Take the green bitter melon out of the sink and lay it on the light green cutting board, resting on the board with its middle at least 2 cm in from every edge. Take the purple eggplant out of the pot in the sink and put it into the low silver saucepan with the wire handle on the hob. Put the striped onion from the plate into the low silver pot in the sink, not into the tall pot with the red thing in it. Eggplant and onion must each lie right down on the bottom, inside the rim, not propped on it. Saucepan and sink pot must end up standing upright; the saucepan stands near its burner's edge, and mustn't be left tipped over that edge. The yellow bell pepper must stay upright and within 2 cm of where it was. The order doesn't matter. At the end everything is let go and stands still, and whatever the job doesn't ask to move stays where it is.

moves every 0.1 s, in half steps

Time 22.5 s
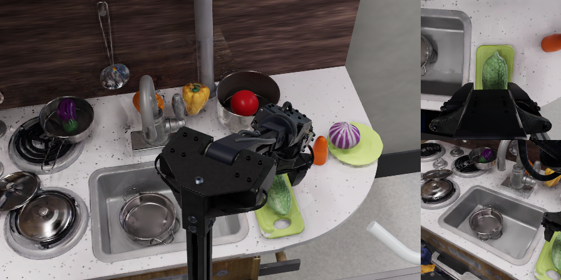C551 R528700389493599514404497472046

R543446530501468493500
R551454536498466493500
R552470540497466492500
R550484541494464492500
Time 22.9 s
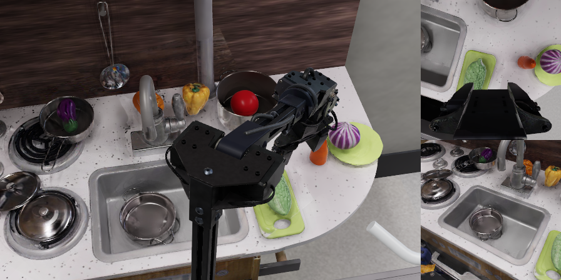C551 R536691396494599514412502452046

R548494539492464493500
R548496539495464493500
R548500539495464493500
R547502538492464493500
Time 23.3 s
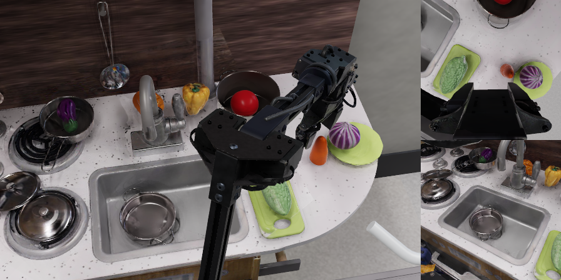C551 R545689405495599509431503428046

R548506539492464493500
R547508541494464492500
R550516541494464492500
R550520541492464493500
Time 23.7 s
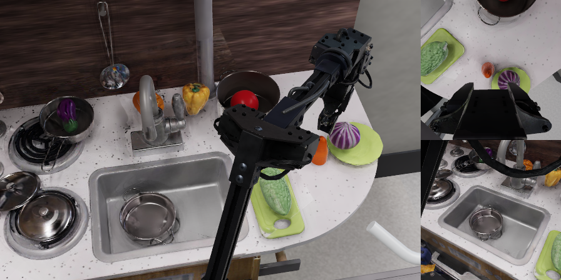C551 R553690414497600505453503412046

R533516523495480496500
R528524517495486496500
R527526518495482496500
R527528518495482496500
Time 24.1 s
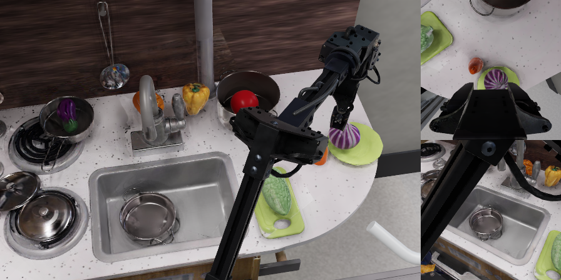C551 R557695419498600503465502407046

R519522511495488496500
R513518503498494496500
R510516501
R508516499
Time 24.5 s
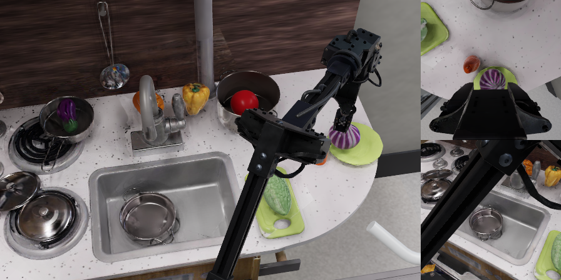C551 R558697420498600502468501405046

R508518499498496496500
R508518499
R508518499
R508518499
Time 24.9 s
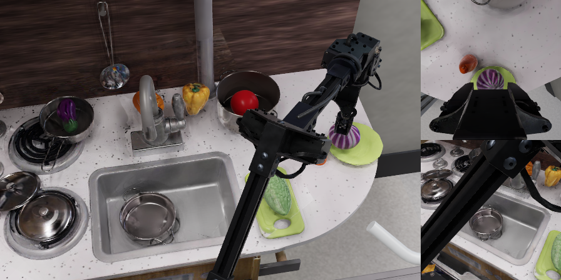C551 R559700420499600503469502405046

R507514498
R505508497
R505504497
R507502498
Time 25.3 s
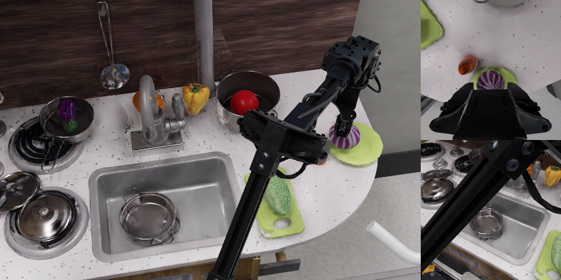C551 R559701420499600502469502405046

R506502500
R506502500
R506502500
R503502500
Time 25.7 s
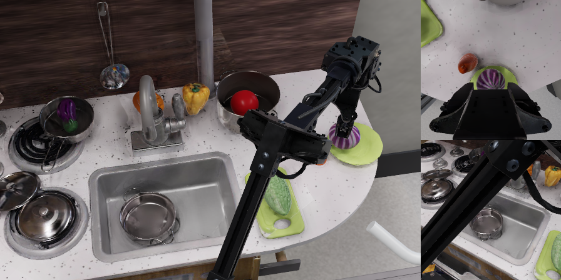C551 R560701420500600502469501405046

hold
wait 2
R503504500500498500500
R504510498
R504512498
